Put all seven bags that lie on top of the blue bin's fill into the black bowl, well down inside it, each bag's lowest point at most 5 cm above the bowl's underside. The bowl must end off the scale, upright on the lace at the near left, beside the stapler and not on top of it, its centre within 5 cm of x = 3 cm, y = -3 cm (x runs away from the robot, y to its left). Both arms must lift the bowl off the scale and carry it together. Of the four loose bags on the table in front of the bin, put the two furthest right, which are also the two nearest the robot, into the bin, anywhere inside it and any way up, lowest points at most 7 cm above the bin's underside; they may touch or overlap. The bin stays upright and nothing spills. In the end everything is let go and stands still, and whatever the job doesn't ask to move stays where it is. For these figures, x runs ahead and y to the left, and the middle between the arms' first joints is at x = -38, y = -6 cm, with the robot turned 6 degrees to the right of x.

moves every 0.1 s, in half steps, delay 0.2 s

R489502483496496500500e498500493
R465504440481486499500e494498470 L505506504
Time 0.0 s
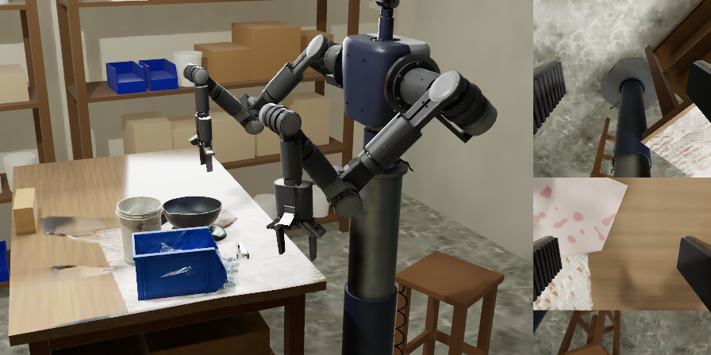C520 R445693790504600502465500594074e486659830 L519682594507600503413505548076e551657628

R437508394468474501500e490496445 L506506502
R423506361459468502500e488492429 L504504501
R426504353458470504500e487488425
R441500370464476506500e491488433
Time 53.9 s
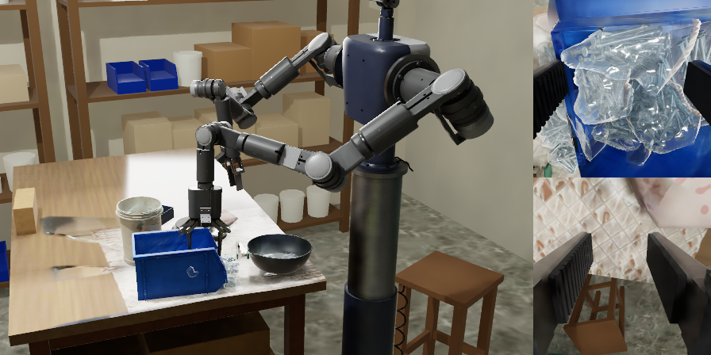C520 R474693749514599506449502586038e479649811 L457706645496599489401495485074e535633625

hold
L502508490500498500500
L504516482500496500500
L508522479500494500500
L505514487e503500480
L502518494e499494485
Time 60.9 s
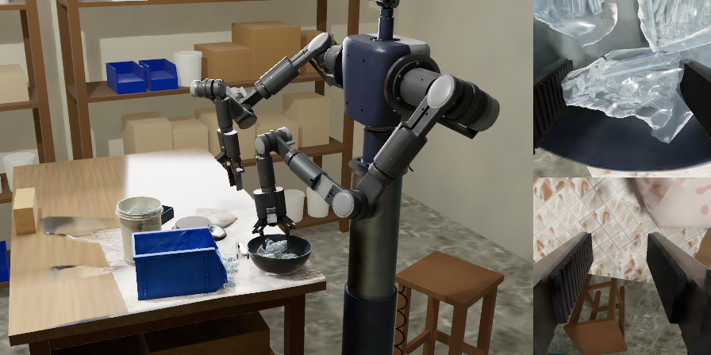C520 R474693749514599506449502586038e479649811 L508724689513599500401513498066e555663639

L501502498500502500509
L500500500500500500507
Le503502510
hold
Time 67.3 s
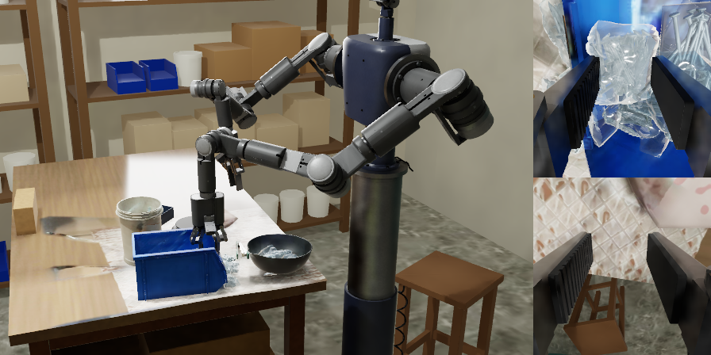C520 R474693749514599506449502586038e479649811 L460713652499600503402500478035e536634621

L502508501500500500495
L502504501500500500495
L502502501500500500490
L500502500500500500490
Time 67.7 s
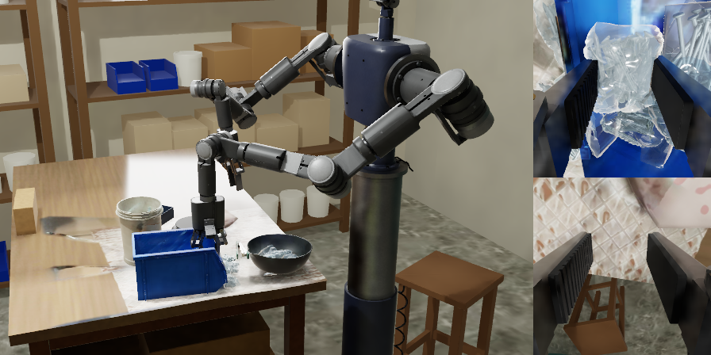C520 R474693749514599506449502586038e479649811 L459715652499600503402500478032e536634621

L500502500500500500490
L502502501500500500490
L503502499500500500490
L502502501500500500495
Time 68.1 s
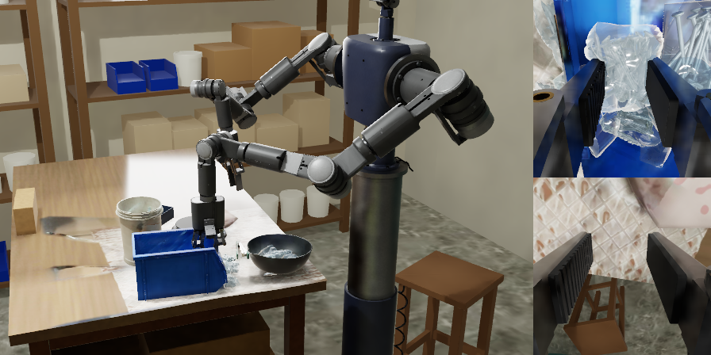C520 R474693749514599506449502586038e479649811 L459715652499600503402499478026e536635621

L500502500500500500495
L501494498500500500490
L503486499500500500495
L500478500500500500495
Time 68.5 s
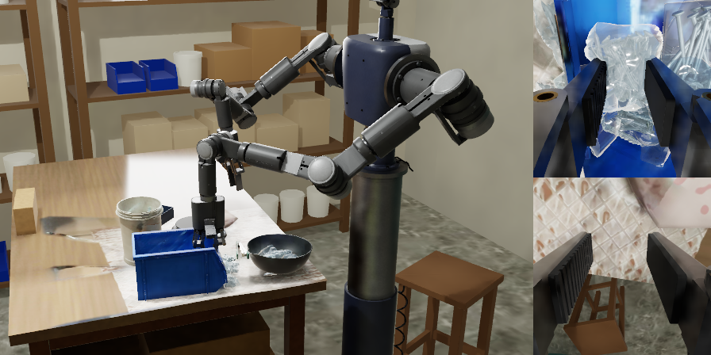C520 R474693749514599506449502586038e479649811 L460715652499600503402499478024e536635621

L498474499500500500495
L498474499500500500505
L497474503
L497474508
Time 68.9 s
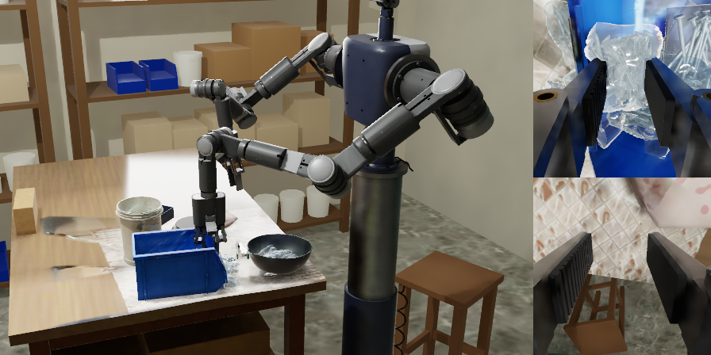C520 R474693749514599506449502586038e479649811 L461712652500600502402500478024e536634620

L497472509
L497472509
L495472509
L497480508
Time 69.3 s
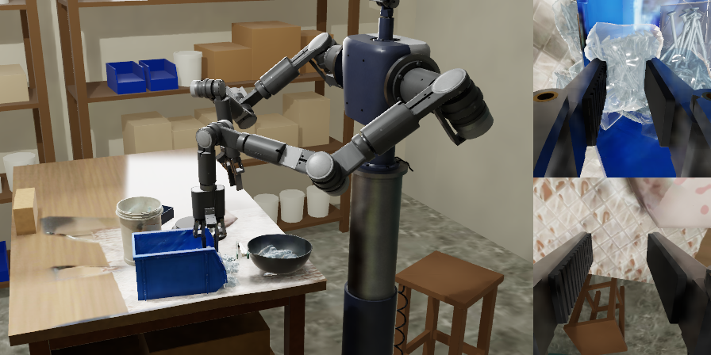C520 R474693749514599506449502586038e479649811 L460707653500600502402500478024e535632620

L496490505
L499498502
hold
hold
